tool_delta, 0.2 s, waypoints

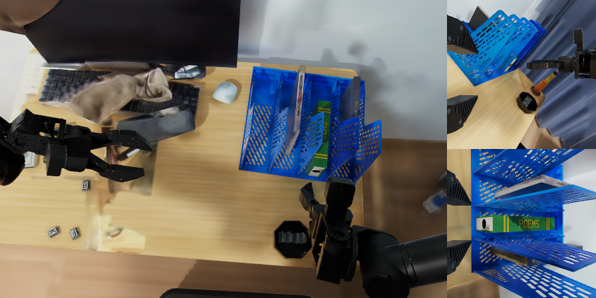R 236 935 228, 10 74 66, 99 0 -14, 49. L -176 838 275, 89 45 -2, -34 65 -68, 59. Camera 1071, 0 94 34, 100 0 0

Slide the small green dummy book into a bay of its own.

done
